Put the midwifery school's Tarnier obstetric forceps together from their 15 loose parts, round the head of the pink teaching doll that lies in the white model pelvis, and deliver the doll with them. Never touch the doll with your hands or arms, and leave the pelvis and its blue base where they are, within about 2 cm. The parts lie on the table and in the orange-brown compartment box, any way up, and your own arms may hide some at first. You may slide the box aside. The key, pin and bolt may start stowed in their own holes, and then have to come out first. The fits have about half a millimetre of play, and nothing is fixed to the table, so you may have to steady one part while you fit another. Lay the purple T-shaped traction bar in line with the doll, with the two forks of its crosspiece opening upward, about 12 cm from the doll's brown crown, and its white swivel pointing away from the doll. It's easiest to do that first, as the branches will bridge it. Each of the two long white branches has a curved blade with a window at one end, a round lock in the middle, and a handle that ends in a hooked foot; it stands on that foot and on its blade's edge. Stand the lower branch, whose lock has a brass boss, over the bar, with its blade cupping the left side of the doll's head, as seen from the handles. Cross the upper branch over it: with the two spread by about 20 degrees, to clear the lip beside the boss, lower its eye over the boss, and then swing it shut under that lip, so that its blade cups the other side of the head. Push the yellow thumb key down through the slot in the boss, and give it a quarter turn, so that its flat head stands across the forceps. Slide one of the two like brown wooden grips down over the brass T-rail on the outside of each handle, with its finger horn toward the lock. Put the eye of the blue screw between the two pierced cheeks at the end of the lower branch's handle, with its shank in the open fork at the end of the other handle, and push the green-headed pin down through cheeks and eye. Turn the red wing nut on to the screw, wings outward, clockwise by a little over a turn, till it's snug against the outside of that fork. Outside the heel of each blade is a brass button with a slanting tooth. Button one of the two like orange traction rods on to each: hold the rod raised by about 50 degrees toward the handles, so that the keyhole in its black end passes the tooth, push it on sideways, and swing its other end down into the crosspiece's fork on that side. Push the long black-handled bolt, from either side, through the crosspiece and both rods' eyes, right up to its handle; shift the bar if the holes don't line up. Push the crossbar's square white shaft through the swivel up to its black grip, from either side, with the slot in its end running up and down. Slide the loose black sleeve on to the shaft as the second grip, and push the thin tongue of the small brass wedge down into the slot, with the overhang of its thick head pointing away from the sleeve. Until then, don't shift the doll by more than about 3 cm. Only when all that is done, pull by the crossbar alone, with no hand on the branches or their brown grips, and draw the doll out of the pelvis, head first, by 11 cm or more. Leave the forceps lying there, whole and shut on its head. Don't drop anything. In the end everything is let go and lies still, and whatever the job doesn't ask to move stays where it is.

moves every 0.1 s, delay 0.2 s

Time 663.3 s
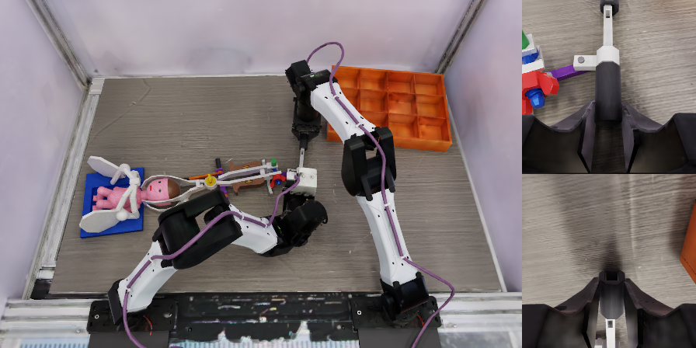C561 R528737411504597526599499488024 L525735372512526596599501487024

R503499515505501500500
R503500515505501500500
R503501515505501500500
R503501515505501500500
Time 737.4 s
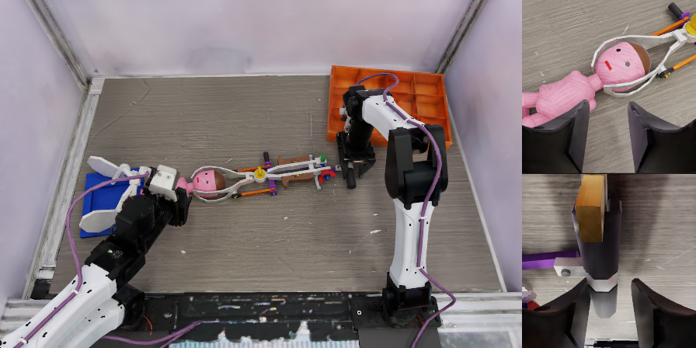C561 R560740383499600495600501502039 L453709355531533589594501467037

R500496500
R500496500
R500488501
R500479501
R499470502
R499462503
R499458501505500501500
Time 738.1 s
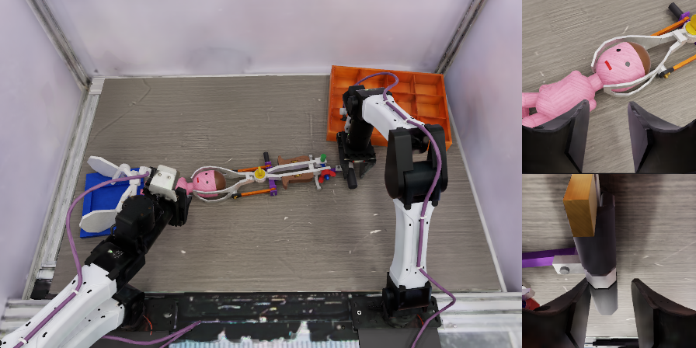C561 R560738382500600495600500502039 L453709355531533589594501467037

R500456498507500501500
R502461495513500502500
R504469493519500502500
R505479492523500502500
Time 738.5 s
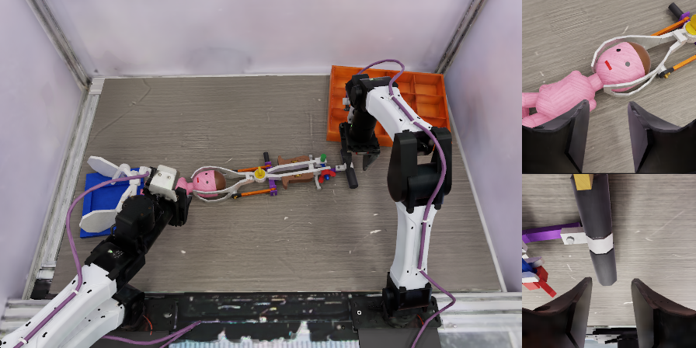C561 R561726383501600501600499502039 L453709355531533589594501467037

R505483499526500502500
R505483510530500502500
R505484514531500502500
R506483514532499502500
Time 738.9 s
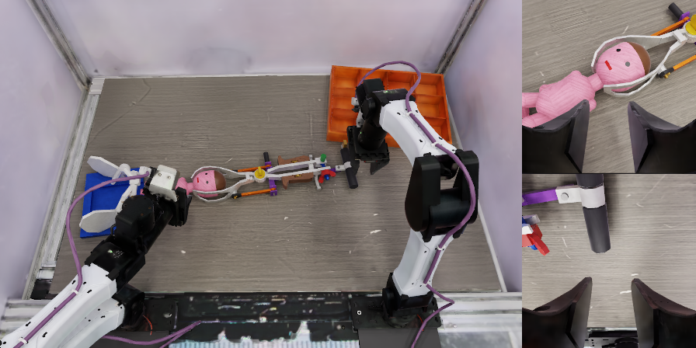C561 R563720375501598519600499502039 L453709355531533589594501467037

R506482515532499502500
R506480516533499502500
R506478516533499502500
R507477516533499502500
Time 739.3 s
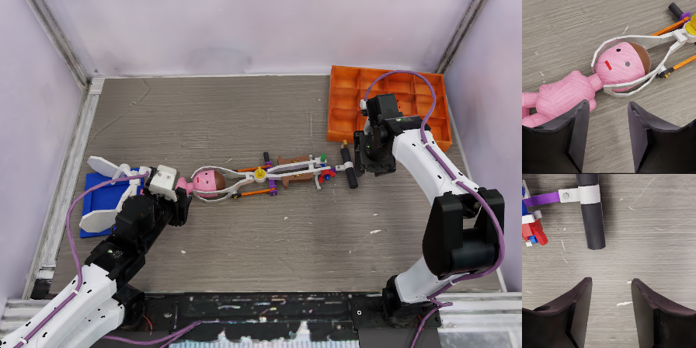C561 R565717373500592540600499503039 L453709355531533589594501467037

R508476516533500502500
R506480518525500502500
R504484520518500501500
R502488521511500501500
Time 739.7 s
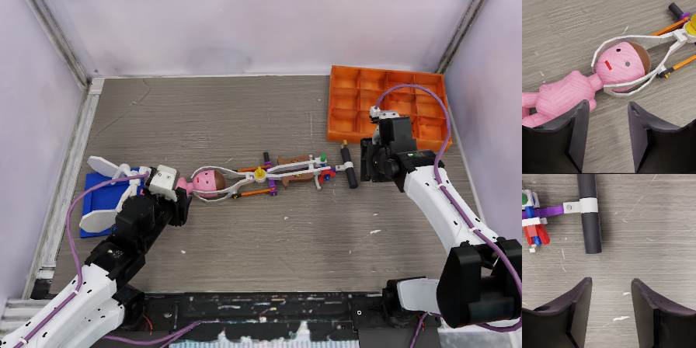C561 R566712371498578562600500503039 L453709355531533589594501467037

R501494517507500501500
R501496514506500501500
R502497513505500501500
R501498511504500501500
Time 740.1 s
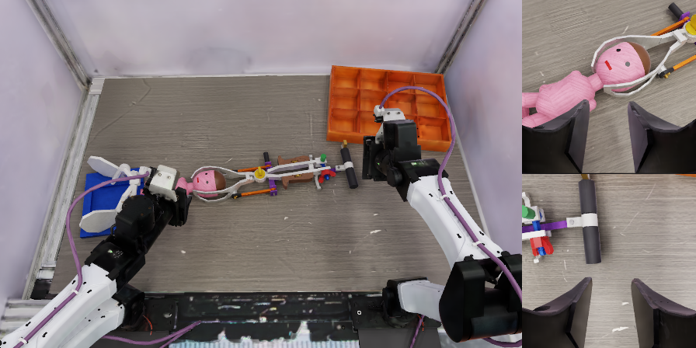C561 R567709373498572569600500503039 L453709355531533589594501467037

R500500507
R498500504
R498500501
hold
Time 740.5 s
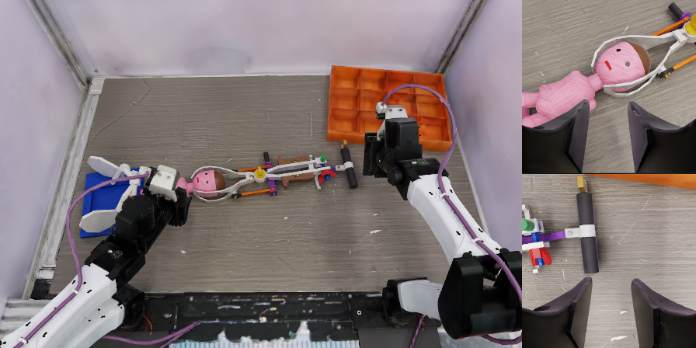C561 R568709376499570571600500502039 L453709355531533589594501467037

hold
hold
hold
hold
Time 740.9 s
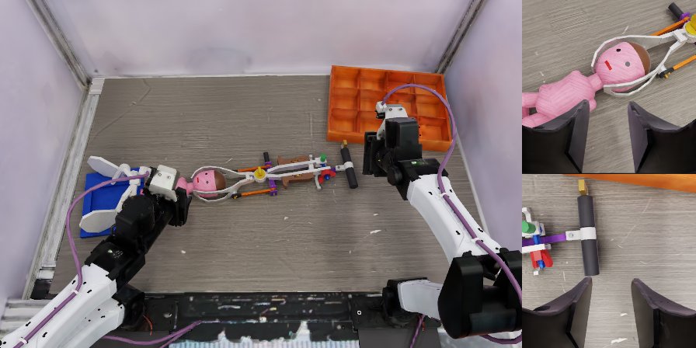C561 R567709376498569572600500502039 L453709355531533589594501467037

hold
hold
hold
hold
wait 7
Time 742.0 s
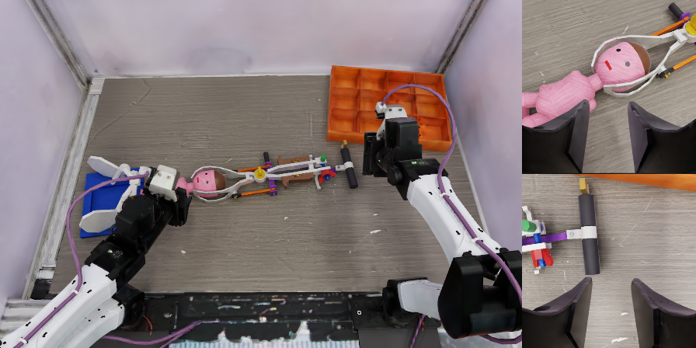C561 R567709376498570572600500503039 L453709355531533589594501467037

done
